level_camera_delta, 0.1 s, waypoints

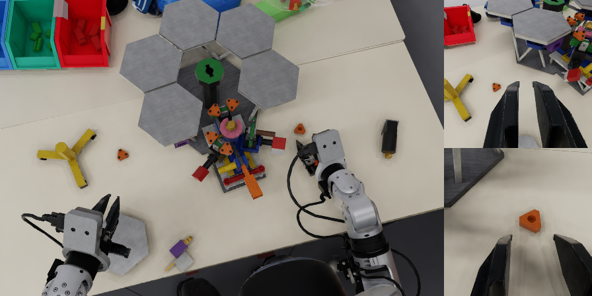R 182 901 309, -32 50 80, 93 0 37, 36. L -179 721 143, 22 38 90, 97 1 -24, 12. Camera 929, 0 95 31, 100 0 0

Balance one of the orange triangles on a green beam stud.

R495512515499500500500 L500501500500501500499
